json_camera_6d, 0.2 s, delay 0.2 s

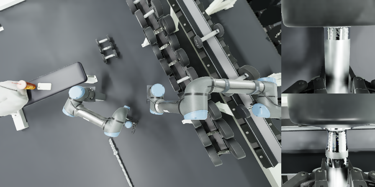R 849 95 875, 22 -2 98, 44 89 -8, 30. L -146 384 1626, -3 10 99, -44 89 -10, 34. Camera 1708, 1 -10 -99
{"right": {"position": [0.849, 0.095, 0.875], "rotation": [0.871, -0.448, -0.201, 0.441, 0.894, -0.083], "gripper": 0.030}, "left": {"position": [-0.146, 0.384, 1.626], "rotation": [0.899, 0.438, -0.019, -0.438, 0.894, -0.099], "gripper": 0.034}}

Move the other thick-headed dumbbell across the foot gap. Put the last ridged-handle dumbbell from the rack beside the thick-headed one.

{"right": {"position": [0.845, 0.095, 0.837], "rotation": [0.866, -0.451, -0.216, 0.442, 0.893, -0.091], "gripper": 0.000}, "left": {"position": [-0.140, 0.385, 1.609], "rotation": [0.900, 0.434, -0.032, -0.435, 0.895, -0.098], "gripper": 0.000}}
